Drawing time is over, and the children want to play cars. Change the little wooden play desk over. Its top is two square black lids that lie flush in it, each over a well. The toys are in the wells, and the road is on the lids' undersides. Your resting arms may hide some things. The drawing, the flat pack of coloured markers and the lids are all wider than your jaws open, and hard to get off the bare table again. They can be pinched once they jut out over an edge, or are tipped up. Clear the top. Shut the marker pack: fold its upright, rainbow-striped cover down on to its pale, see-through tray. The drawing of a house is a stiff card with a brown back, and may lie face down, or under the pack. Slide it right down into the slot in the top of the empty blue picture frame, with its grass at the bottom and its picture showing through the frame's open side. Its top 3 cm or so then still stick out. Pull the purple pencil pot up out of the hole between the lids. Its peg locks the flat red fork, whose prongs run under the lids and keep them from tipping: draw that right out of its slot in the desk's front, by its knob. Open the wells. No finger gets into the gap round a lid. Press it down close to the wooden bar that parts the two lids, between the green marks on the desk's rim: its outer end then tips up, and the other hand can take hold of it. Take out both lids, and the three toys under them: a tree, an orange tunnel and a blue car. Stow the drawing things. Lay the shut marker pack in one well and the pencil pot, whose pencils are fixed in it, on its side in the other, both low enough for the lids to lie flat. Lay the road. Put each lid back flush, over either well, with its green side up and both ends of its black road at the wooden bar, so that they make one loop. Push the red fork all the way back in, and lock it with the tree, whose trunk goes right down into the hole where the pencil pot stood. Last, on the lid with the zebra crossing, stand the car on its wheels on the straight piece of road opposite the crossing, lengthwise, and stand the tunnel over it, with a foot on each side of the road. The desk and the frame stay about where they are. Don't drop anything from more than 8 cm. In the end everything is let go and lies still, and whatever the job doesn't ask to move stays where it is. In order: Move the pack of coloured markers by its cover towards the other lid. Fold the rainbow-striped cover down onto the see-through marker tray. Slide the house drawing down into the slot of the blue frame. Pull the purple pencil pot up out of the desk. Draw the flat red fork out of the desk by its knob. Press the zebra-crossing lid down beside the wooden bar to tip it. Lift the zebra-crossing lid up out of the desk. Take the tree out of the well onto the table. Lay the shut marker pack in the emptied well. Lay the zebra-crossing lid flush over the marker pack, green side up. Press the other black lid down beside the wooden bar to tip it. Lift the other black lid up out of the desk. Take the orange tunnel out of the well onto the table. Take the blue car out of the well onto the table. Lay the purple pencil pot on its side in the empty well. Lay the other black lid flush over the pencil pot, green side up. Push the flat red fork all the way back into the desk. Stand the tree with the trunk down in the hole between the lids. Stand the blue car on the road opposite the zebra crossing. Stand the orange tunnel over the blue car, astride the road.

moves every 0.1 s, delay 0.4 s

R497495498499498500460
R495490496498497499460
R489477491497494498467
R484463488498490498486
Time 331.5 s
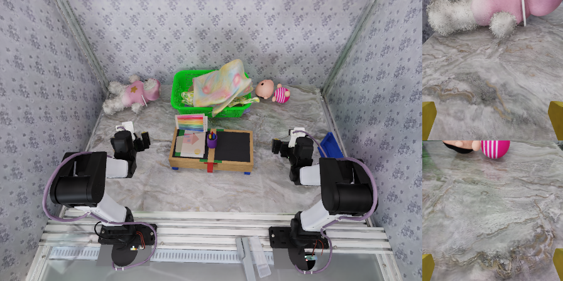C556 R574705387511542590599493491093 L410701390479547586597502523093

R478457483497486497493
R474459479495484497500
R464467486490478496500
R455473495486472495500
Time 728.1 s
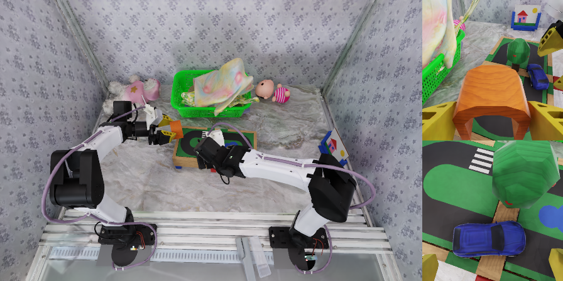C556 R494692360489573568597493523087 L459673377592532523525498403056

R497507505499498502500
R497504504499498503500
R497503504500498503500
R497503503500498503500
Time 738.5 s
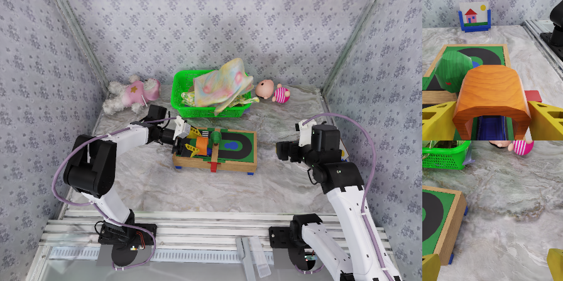C556 R561665355497562578599495509083 L483681364594532490490498401055

L500505502
L500505502
L500505502
L500505502
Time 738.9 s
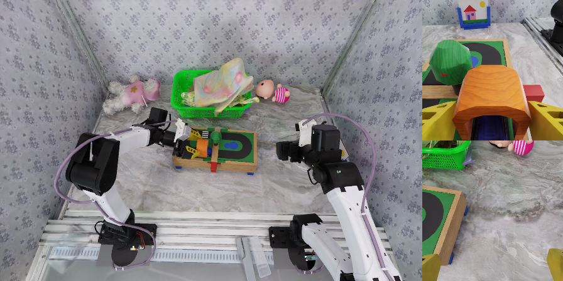C556 R561665355497562578599495509083 L483684364594532490490498401055

L500504502
L500503502
L500501502
hold
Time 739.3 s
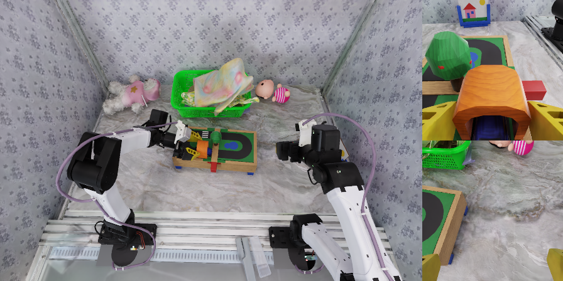C556 R561665355497562578599495509083 L483687364594532490490498401055

hold
hold
hold
hold
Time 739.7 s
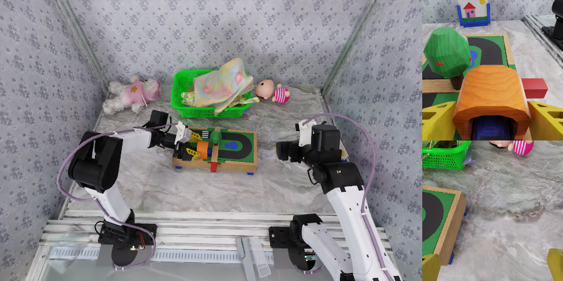C556 R561665355497562578599495509083 L483687364594532490490499401055

L500501501499499501527
L500501501499499501527
L500501501499499501524
hold
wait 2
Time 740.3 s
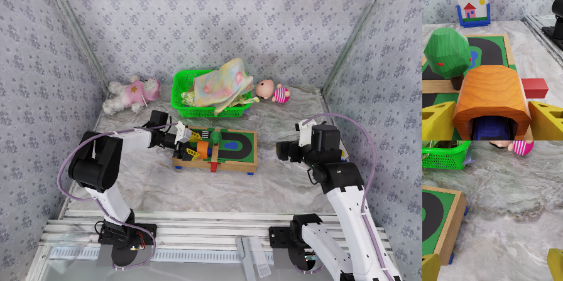C556 R561665355497562578599495509083 L483687364594532490489499401069

hold
hold
L497498501
L495495501
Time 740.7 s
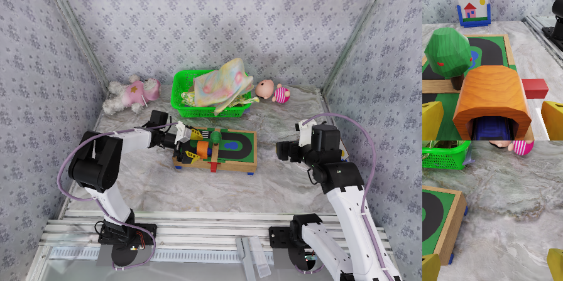C556 R561665355497562578599495509083 L483687364594532490490499401081

L491489501
L487483502
L482473504
L477465505504499499500
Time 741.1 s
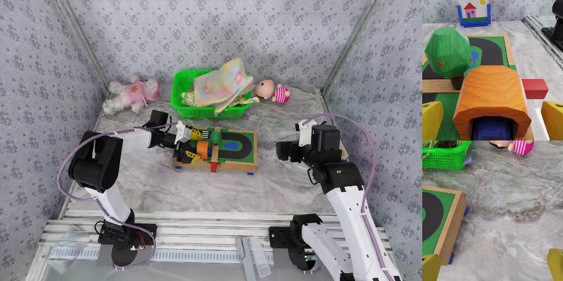C556 R561665355497562578599495509083 L483687364594532490490498401081

L473460502503499500500
L472458496502499501500
L471463489498493510500
L469470483494486519500
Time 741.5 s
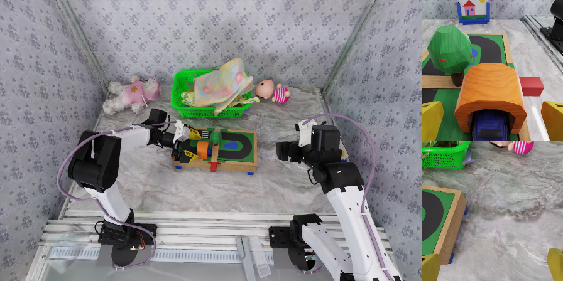C556 R561665355497563578599495509083 L480686365594533489490496401081

L464480482491476526500
L459488485488467530500
L451497488486458529500
L446503492485452527500
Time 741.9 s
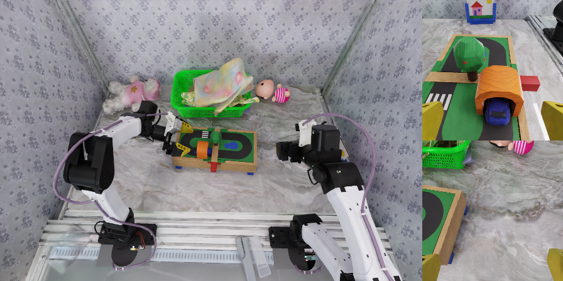C556 R561665355497563578599495509083 L473678366592538494495495400081

L441501495487447522500
L438498497491444517500
L435493496495442512500
L433489495499441508500
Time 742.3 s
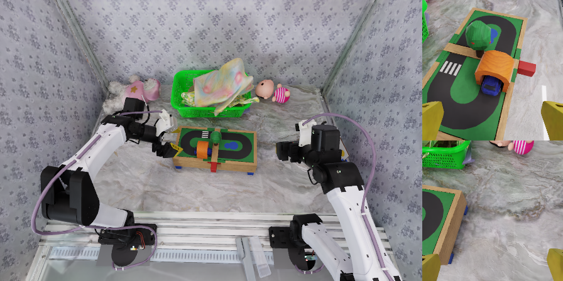C556 R561665355497563578599495509083 L464671361578561516524494403081

L431484494503440503500
L430482493506440500500
L439483493507449499500
L447485494508457498500
